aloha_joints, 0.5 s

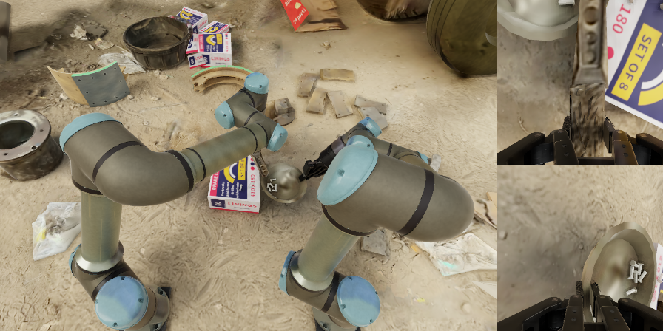R joints 64 -79 117 -101 -62 -47, 448 -240 99, -16 60 -79, -20 76 62, 12. L joints 47 -63 85 -114 -87 -63, 587 -38 147, 6 2 -100, -35 94 0, 38. Camera -96 1 991, 56 -3 -83, -1 -100 3
[0.827, -1.099, 1.479, -1.991, -1.524, -1.095, 0.44, 1.111, -1.386, 2.033, -1.759, -1.090, -0.825, 0.13]

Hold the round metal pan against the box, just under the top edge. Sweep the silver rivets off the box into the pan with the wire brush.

[0.852, -1.207, 1.639, -2.051, -1.530, -0.929, 0.00, 1.111, -1.385, 2.032, -1.758, -1.091, -0.826, 0.00]
